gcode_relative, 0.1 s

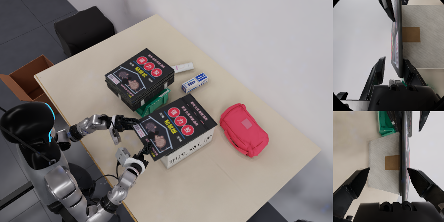R 313 -135 121, 75 53 -40, 48 -1 88, 82. L 342 -39 159, 78 -62 -1, 0 2 -100, 32. Camera 90 -581 1151, 32 45 -84, 82 -58 0

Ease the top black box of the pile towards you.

T1 G91 G1 X1.7 Y-3.8 Z10.6 A0.2 B-2.0 C0.0 S81.7
T2 G91 G1 X-0.5 Y0.1 Z-0.1 A0.0 B0.0 C0.0 S32.3
